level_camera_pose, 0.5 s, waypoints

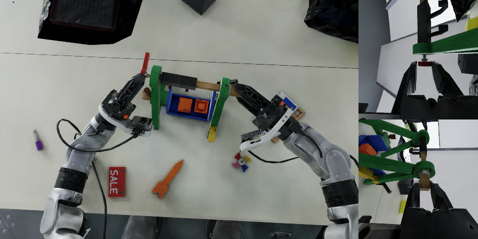R 119 643 219, -75 1 66, 0 -100 0, 18. L -75 649 246, 62 -47 63, 9 84 54, 26. Camera 834, 0 97 24, 100 0 0
R530661305425501566500400500018 L481662312562453563509584554026

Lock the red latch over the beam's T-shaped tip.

R530661305425501566500400500000 L485662311562453563510584553000
